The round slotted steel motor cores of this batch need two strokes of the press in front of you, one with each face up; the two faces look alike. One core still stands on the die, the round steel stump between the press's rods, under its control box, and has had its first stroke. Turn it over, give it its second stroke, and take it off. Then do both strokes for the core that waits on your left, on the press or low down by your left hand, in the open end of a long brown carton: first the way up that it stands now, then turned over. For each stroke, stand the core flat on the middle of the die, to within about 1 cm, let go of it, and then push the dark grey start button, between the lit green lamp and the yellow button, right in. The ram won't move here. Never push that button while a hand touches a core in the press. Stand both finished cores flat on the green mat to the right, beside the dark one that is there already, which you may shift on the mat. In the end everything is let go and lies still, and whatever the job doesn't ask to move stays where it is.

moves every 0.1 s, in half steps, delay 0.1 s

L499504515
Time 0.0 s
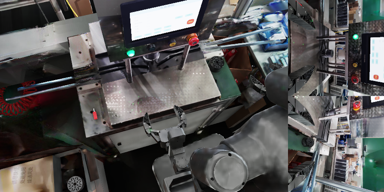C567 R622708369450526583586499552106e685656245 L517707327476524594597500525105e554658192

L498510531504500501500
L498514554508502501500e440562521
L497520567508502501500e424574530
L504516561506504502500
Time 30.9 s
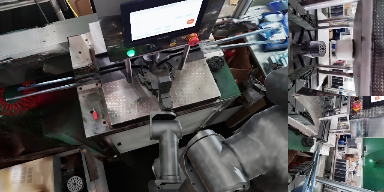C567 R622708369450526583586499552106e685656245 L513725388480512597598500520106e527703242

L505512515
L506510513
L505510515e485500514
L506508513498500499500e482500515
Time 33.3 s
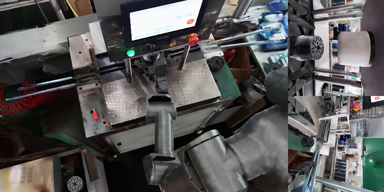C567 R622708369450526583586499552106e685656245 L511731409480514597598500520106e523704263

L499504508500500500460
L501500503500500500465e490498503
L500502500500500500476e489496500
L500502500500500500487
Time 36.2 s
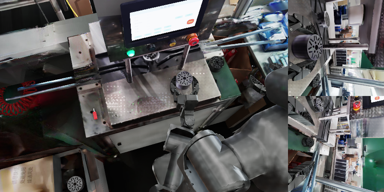C567 R622708369450526583586499552106e685656245 L550736373504513599600500496074e523699234

L521494501506500500490
L523498500
L512494502506500500490
L504490506507500498490
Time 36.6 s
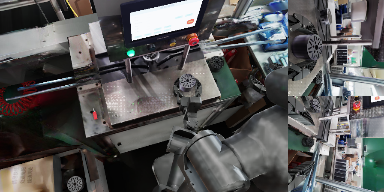C567 R622708369450526583586499552106e685656245 L554739372504514599600501496074e525700234

L500490506
L500488506504500499490
L501490504
L501494503502500501490
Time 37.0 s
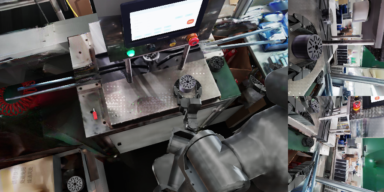C567 R622708369450526583586499552106e685656245 L554741372504513599600501496074e526700235

L502498501
L500504500500500500490
hold
hold
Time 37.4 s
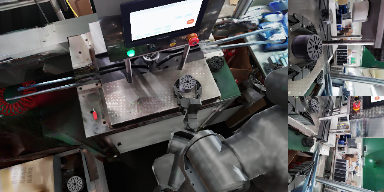C567 R622708369450526583586499552106e685656245 L554741372504513599600501496074e526700235

hold
hold
L500502500498500499515
L500502500498500499515
L500498500500500500513
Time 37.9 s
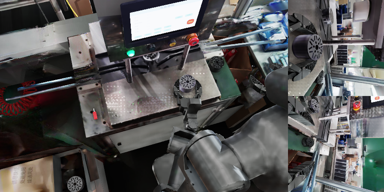C567 R622708369450526583586499552106e685656245 L554742372504514599600501496079e526700235

L500498500500500500506
hold
hold
hold
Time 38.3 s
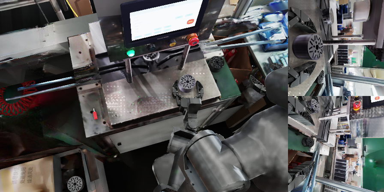C567 R622708369450526583586499552106e685656245 L554742372504514599600501496089e526700235

hold
L500494483502500501505
L497492465500500500505
Re542492525 L497490444
Re556488535 L494486432
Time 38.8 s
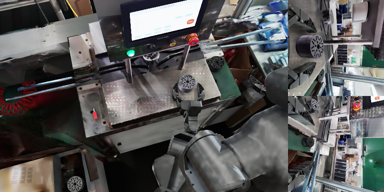C567 R622708369450526583586499552106e685656245 L554741369504514599600501496091e525699233

R495502496 L495488437
R497502497 L475490445498492499500
Re537492528 L457488447496486499500
Re545490535 L450488444494484498500
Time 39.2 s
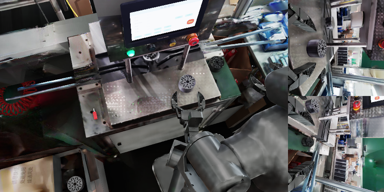C567 R622708370451526583586499551106e692655249 L551738355501515599600500499094e521692223

R496502494 L468492463496490499500
R497502497 L461492473496488499500
L442490473494482498500
Re519496517 L430492469492478497500e506472466
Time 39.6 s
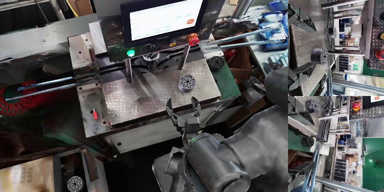C567 R622708369450526583586499552106e697653253 L543737348492518598600499509094e520687216

Re521496520 L454494480494484498500e511482474
R497502497 L451494476494484498500
L438492472494480498500
L429492466492478499500
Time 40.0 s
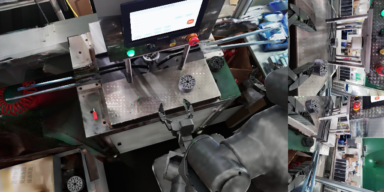C567 R622708369450526583586499552106e700653255 L532735343480523595598498521094e520683211

L455494478494486500500
L455494478496484499500
L440494472494478498500
Re508498507 L429494466492476497500
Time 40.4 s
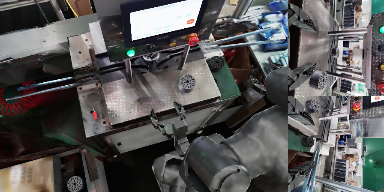C567 R622708369450526583586499552106e700653256 L521735338468527591594498534094e519679208

Re510498508 L455494478494486498500
L456496476494486498500e512486485
L441498469493478495500e517484483
L428498464493474495500
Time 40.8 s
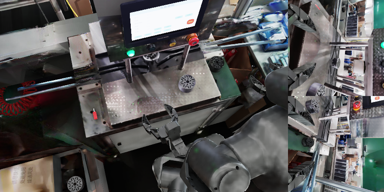C567 R622708369450526583586499552106e701653257 L510734332457533584589497546094e520675204

L432498463493474495500
L433500461491474495500
L438500465492476493500
L436500465494476494500
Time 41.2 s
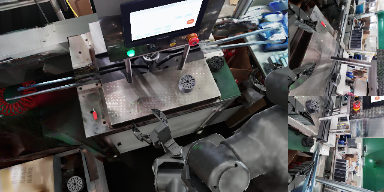C567 R622708369450526583586499552106e701653257 L499735325446539575580497560094e522673202

L435504462494474494500
L444506465494476494500
L444506465494476492500e521504495
L440510460493472491500e522506497
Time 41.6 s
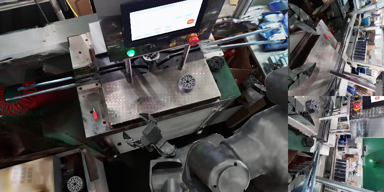C567 R622708369450526583586499552106e701653257 L486736318436546561567496574094e523672201

L447506464494476494500
L449506469496478492500
L441512462495472490500
L450508467496476492500
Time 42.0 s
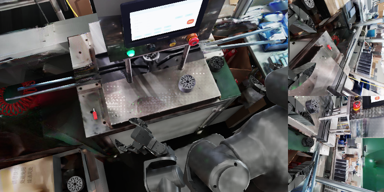C567 R622708369450526583586499552106e701653257 L476739310430554547553495585094e526673201

R493506508499496497500 L450508467496478492500
R485510518495492496500 L444514461495474490500
R484506520497492497500 L448510467496478494500
R473508533496486494500 L448510467494476494500
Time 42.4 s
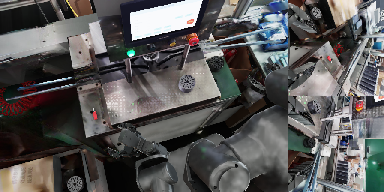C567 R620710371448529580584499554106e702655260 L466742303427560533537495593094e527675202

R461522545489480490500 L444516459493472489500
R464508547495482490500 L449508471496478492500
R462506546497482490500 L453512471498478495500
R457520549491478490500 L455518465496476492500e503524520
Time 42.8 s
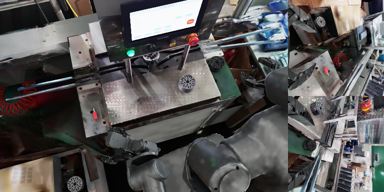C567 R614715377442538572577499564106e706664272 L457745296427566518521497598094e526679205

R457516555491478488500e515552614 L455520465497476490500
R452516551492478487500e508548622 L453522464499474491500
R444518544492476487500 L453530460499472491500
R447514534493480489500 L460528464498474493500
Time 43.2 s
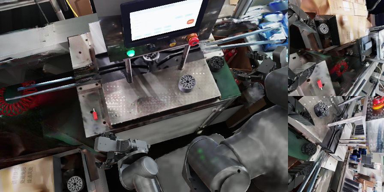C567 R604721385435550558566499575106e708673292 L449750289431572505504498600094e525683210

R444512514493482489500 L463530468500476494500
R434514496490482486500 L465534466501474492500
R429512490490482486500 L465538462501474492500
R433502480494484487500 L467536467503476492500
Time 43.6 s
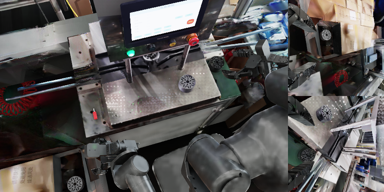C567 R593726386434561545556500583106e703681311 L442757282435576492487499599094e525688215

R435500468496488488500 L472538467503476492500
R432498459495488490500 L472540467503474492500
R449494469496490494500 L481528476501482496500
R451494470496490494500 L481528476501482496500
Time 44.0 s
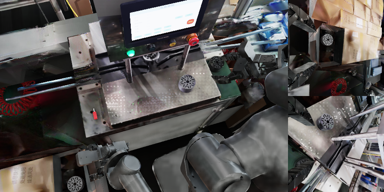C567 R583728380437568537550499587106e693689322 L438764276441579485473498596094e524691219

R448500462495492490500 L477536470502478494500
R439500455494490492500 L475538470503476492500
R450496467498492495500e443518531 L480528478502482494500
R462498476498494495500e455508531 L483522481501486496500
